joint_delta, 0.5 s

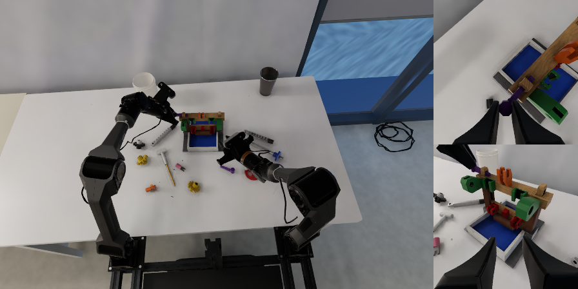R joints 31 97 -33 -12 -36 6, 362 -75 133, 76 53 -39, 58 -81 3, 31. L joints -11 115 -100 -24 52 48, 490 129 165, 39 -37 -84, -74 -67 -5, 15. Camera -124 -39 979, 49 0 -87, -5 -100 -3

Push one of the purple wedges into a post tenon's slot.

R500500500500500500499 L493502496495500491485
